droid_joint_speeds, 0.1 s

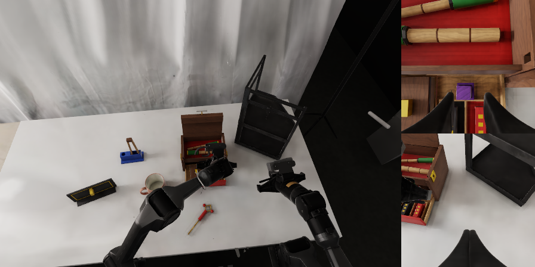R joints 12 42 -40 3 43 -2, 233 -248 248, 72 14 -68, 19 -98 0, 0. L joints -57 128 -105 31 57 -66, 372 -67 86, 50 3 -87, -4 -100 -6, 31. Camera -121 25 1057, 56 -4 -82, -9 -100 -1

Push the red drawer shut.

[0.34, 0.25, 0.02, 0.33, -0.39, -0.10, 1.00, 0.10, -0.43, 0.46, 0.09, -0.10, -0.06, 0.68]
